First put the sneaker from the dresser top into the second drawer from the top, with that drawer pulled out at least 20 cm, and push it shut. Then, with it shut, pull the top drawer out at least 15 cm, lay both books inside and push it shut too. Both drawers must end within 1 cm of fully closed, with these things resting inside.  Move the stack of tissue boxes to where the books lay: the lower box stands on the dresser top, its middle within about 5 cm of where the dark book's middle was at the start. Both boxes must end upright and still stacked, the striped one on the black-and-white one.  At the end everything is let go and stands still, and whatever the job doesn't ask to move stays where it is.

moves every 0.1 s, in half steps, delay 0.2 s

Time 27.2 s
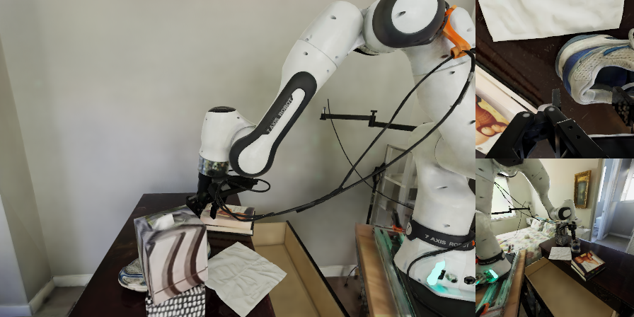C516 R473597411486598513426498432057e573462386

R488532504
R486526505
R485522506
R485522506
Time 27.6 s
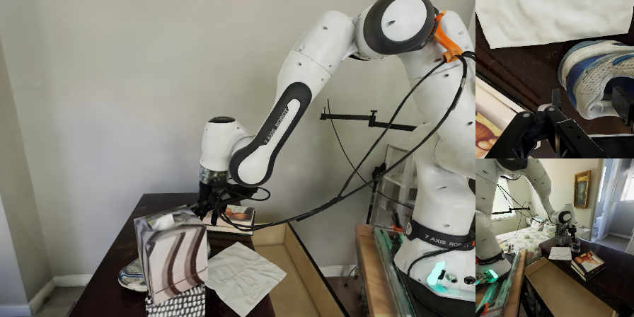C516 R473603411486598513426498433057e569464387

R486522505
R486522505
R488524504
R491526504
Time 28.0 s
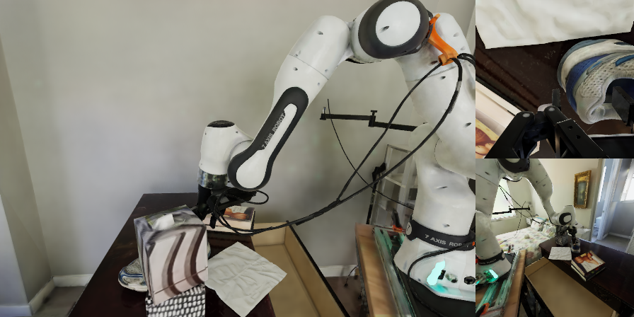C516 R472606412485598513426498433057e567466387

R495522504
R498518504
R500516503
R501514502
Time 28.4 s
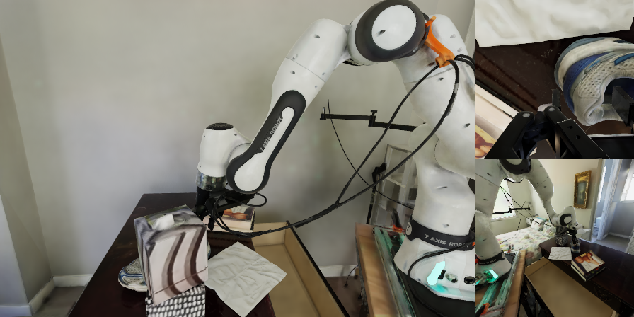C516 R471608412485598513426497433057e566468387

R501512502
R501510502
R504506502
R504504502
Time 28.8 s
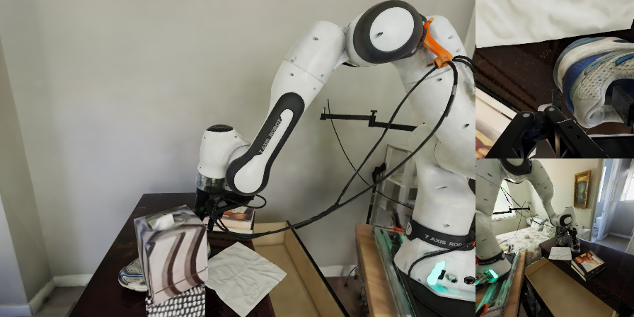C516 R470609412484598513426497433057e565468387

R506500501
R506500501
R506500501
R506500501
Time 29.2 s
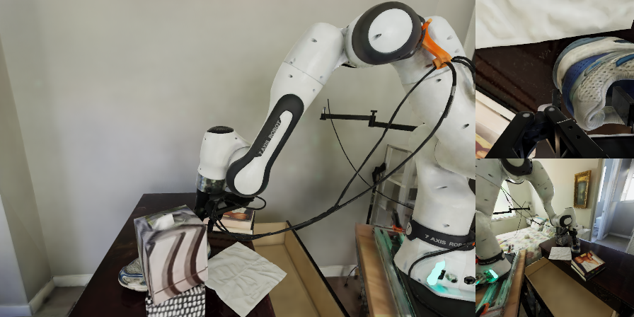C516 R470609412483598513425496433057e565469387

R506500501
R506500501
R506500501
R506500501
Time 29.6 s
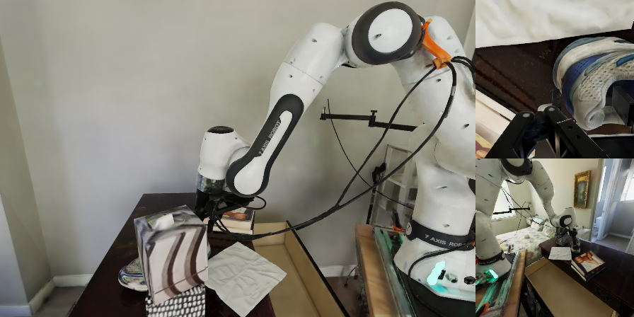C516 R470609412483598513426496433057e565469387

R506500501
R506500501
R504500499
R504498499
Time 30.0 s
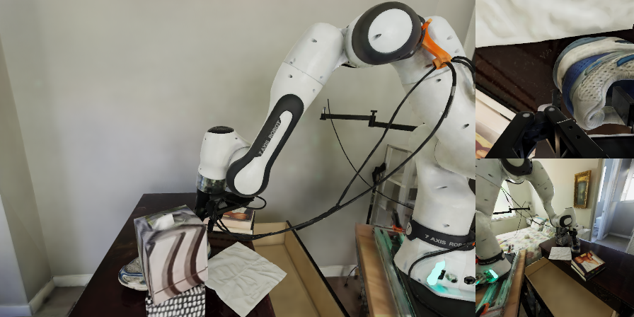C516 R470609412483598513426496433057e565469387

hold
R500498497
R499496496
R496494495
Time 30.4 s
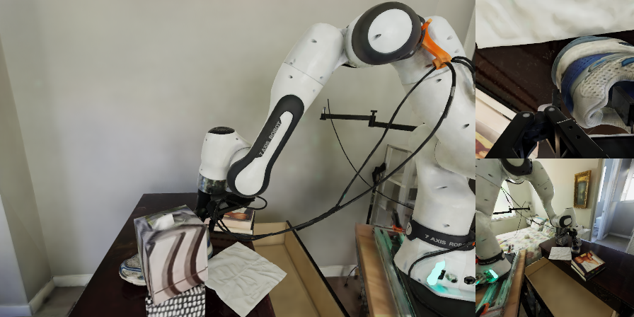C516 R471610413484598513426497433057e565469387

R496494495
R498494497
R497494500
R497494500
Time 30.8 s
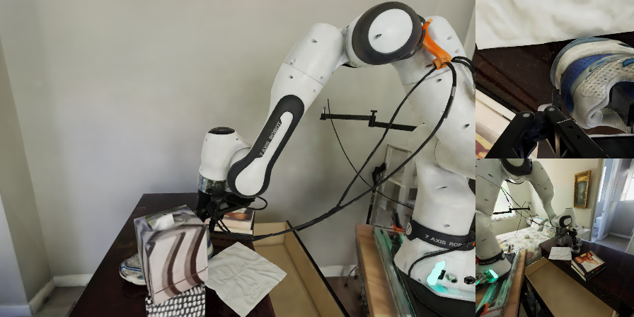C516 R471610412484598513426497433057e565469387

R497494500
R497494500500500500460
R497494500500500500460
R498494501500500500460
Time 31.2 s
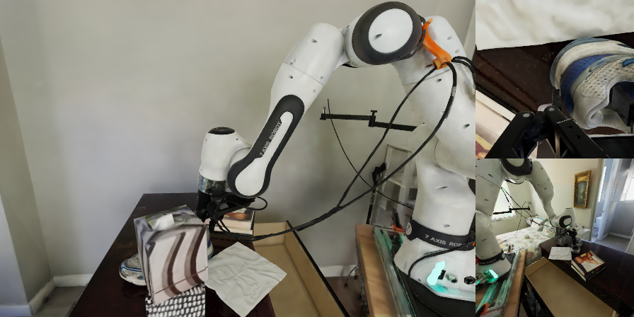C516 R471610412484598513426497433056e565469387

R500500500500500500460
R499502498500500500460
R499502498500500500460
R499502498500500500460
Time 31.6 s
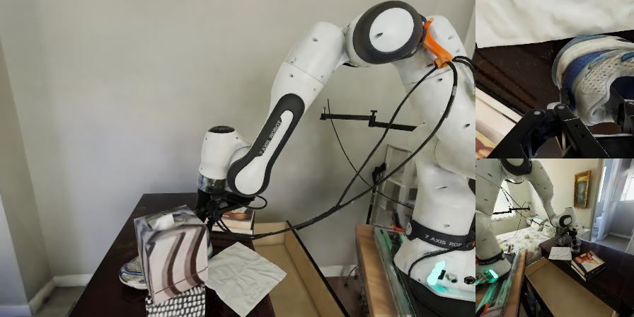C516 R471609412484598513426497433042e565468387

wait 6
R499482498
R499464498
R500422500
R500380503
R511358522
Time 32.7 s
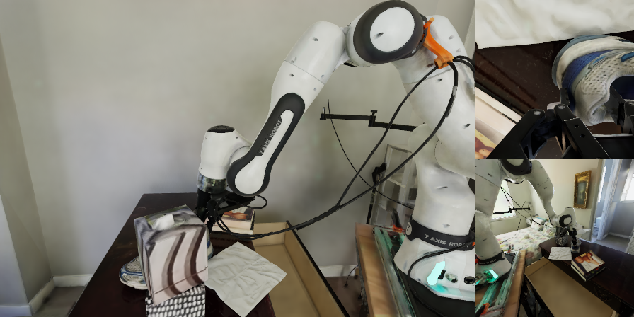C516 R471608412484598513426497433042e566467387

R525350538
R545378559500496503490
R560406570
R565430576500496503490
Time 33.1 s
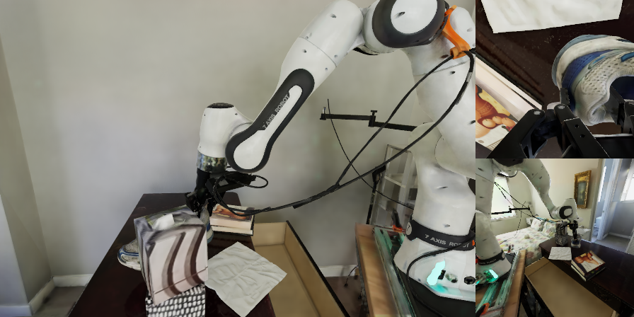C516 R472592414485598513426498432042e574460387

R551452560
R549456558500494503490
R549454558500492503490
R554450567498492504490
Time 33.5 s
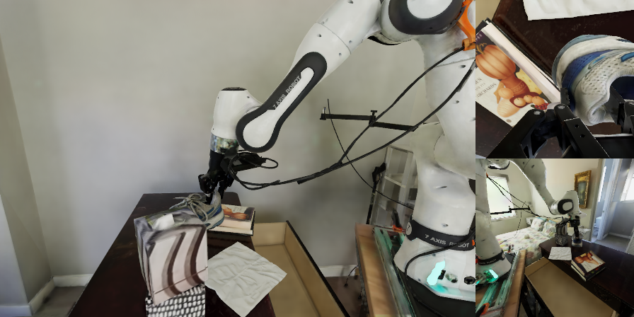C516 R480583424485598513427498431042e584454389

R544452557499494506490
R549454561499490506490
R553458563501486504490
R559462571501482504490
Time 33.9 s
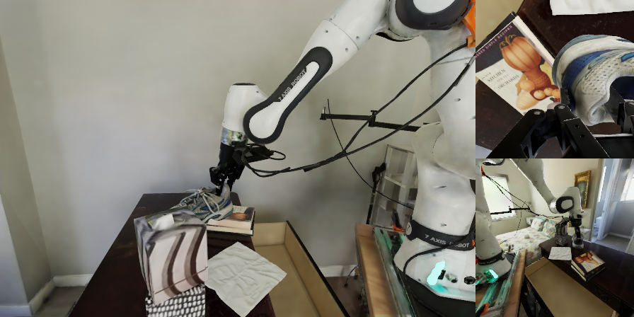C516 R487580432485598512430498428042e589452391

R548466559501486504490
R550470563501484504490
R551472564501480504490
R559474571499476506490
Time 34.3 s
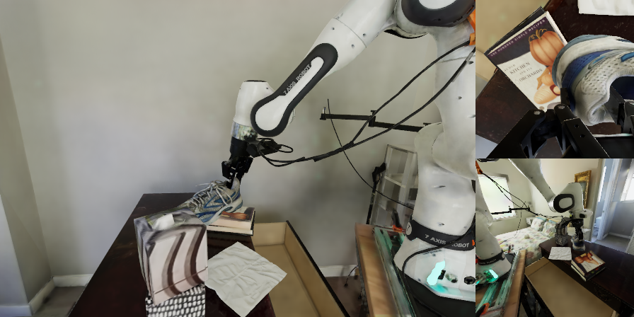C516 R495577440484598511436498423042e594449392

R547476562500480507490
R550476565502480506490
R551476567502476506490
R558476574502474506490
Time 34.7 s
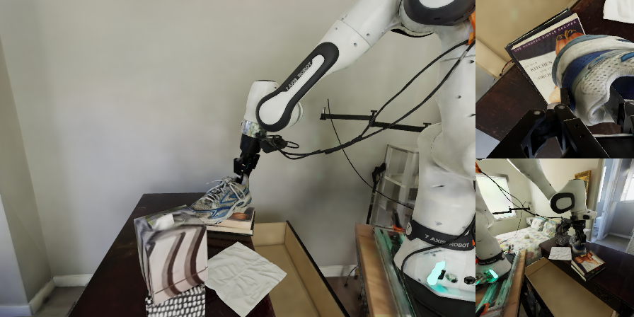C516 R503577449483598508445497417042e598448394

R547478565502480506490
R551478567502480506490
R552478566501476504490
R560478573501474504490
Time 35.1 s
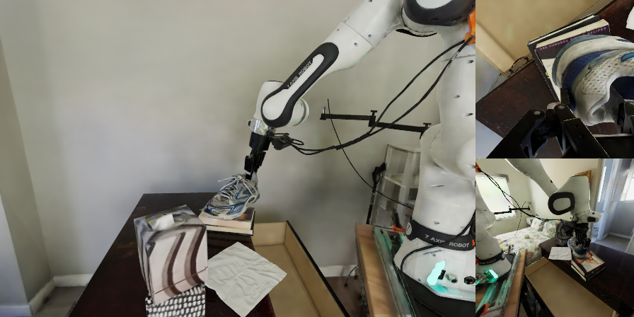C516 R511577458482598506455497411042e601448396

R548476564502478503490
R551476567504478505490
R550476570502476506490
R556476578501474504490
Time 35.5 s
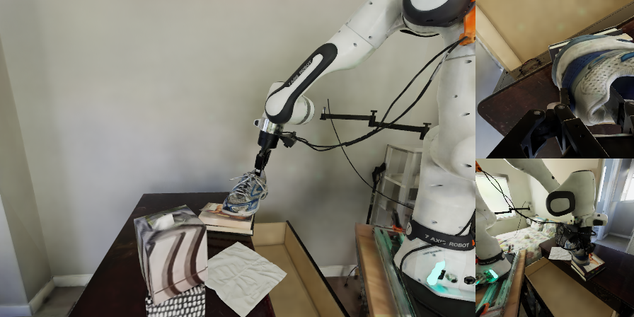C516 R519577466481598503466496406042e603448397

R546476568501480504490
R545474573502480503490
R546476578504478505490
R552478586502474503490
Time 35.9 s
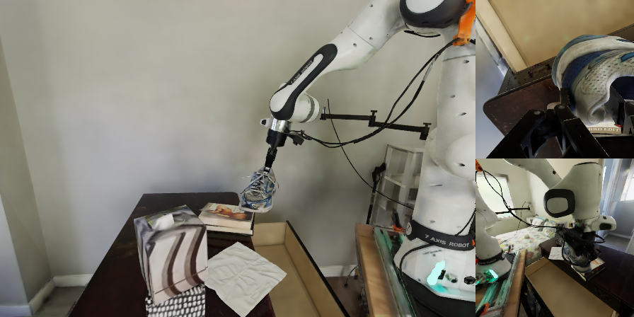C516 R528577474481598500478496402042e604448399

R542480576502480503490
R543488583502478503490
R543496587502476503490
R545502593502474503490
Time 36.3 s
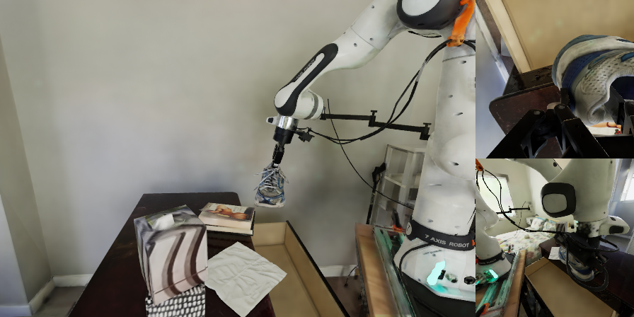C516 R536575481480598498490496401042e606448401

R539524595501474502490
R530546592501472502490
R516550580501478502490
R502566568503482500490
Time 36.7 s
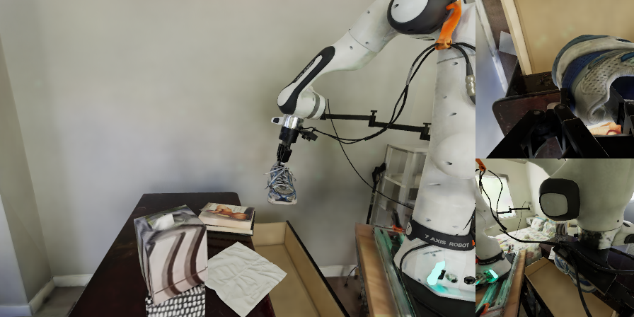C516 R543577490480598495504496400042e604449405

R492576557503484500490
R484586553503486500490
R485568551504492502490
R486572552507496503490
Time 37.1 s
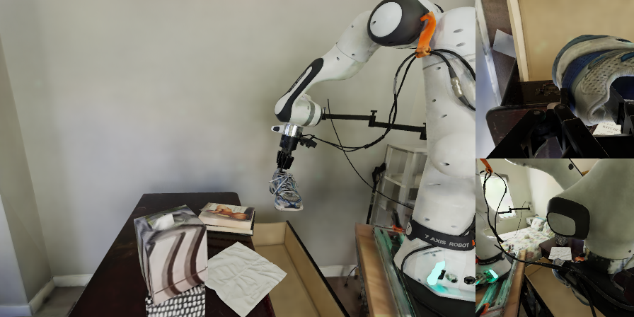C516 R545589494481598491516494401042e598455413

R489576550507498503490
R490584547507498503490
R492568543507500503490
R492574543507500503490
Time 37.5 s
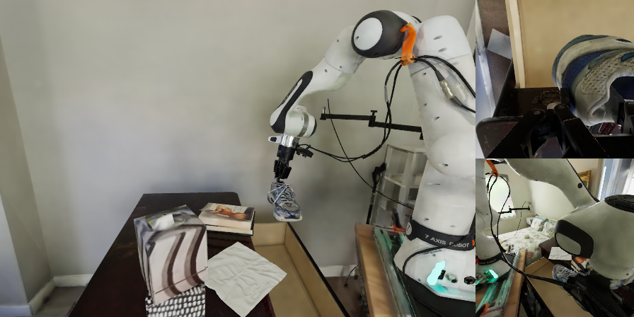C516 R544599496482598490519493402042e592460419

R490578541508502504490
R490586541506502505490
R493572542506502505490
R493576542507502503490
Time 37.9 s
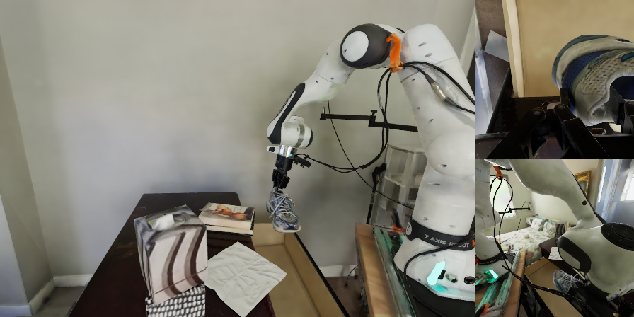C516 R544611496482598490520493402042e588466424

R493580542508502504490
R489588540508502504490
R491574539508502504490
R491578539507502503490
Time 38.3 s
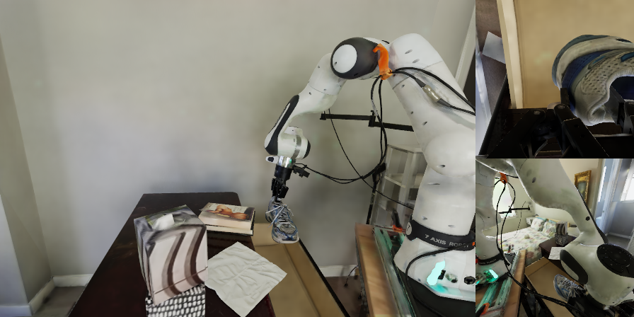C516 R543623496482598490520493402042e585473429

R486582539505504504490
R485590541506504505490
R486574539506504505490
R489580540508502504490
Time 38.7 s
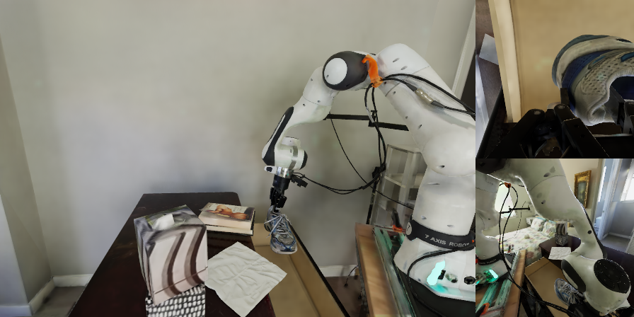C516 R542635496482598489520493402042e582481434

R489584540508502504490
R488592538508502504490
R490578537506504505490
R493582537506504505490e509580543
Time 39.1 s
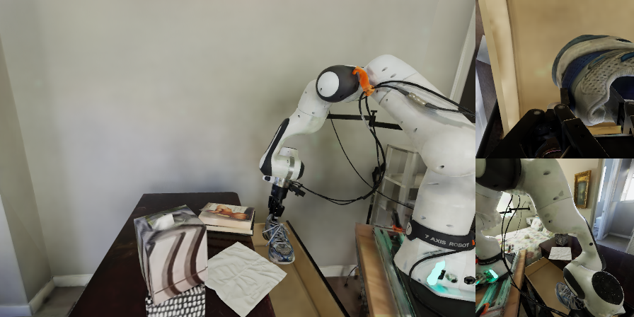C516 R541646496482598490520493402042e579490439

R494586539508504504490
R495594541508502504490
R496578540508502504490
R497578537507502503490
